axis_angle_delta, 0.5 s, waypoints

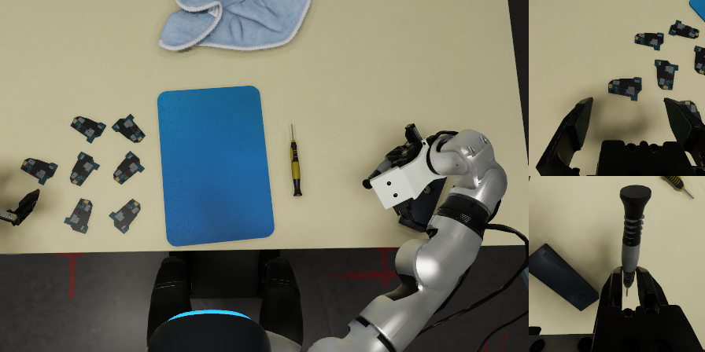R 312 -291 118, 17 24 -96, 80 53 28, 14. L 283 352 70, 70 -27 -66, -35 -94 1, 81. Camera 154 -1 855, 18 -9 -98, -2 -100 9

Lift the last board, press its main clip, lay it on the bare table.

right position: -2.8 -8.4 -3.5; rotation: -0.72 -0.21 0.67 36.1; gripper: 0.0
left position: 0.0 0.0 0.0; gripper: 8.2
